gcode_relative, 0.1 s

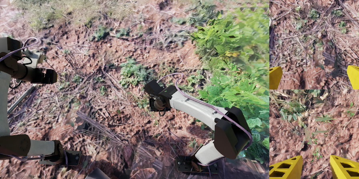R 263 -148 141, 32 0 -95, 7 -100 2, 39. L 278 392 346, 47 1 -88, 2 -100 -1, 94. Camera -122 -43 880, 56 3 -83, 5 -100 0

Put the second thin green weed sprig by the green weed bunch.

T1 G91 G1 X0.5 Y0.8 Z-12.7 A0.0 B0.0 C0.0 S38.4
